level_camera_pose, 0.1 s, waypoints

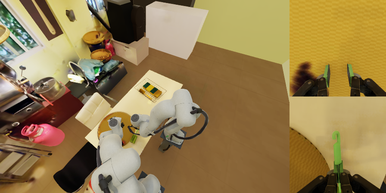R -72 1125 360, 3 100 8, 91 1 -42, 4. L -290 1126 343, -11 98 14, 77 0 64, 41. Camera 1184, 0 82 57, 100 0 0
R482781340503600508591501458004 L427782336489598514577500564041

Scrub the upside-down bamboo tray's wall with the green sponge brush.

R480786338503600504585500448000 L430787332491599511577500564040
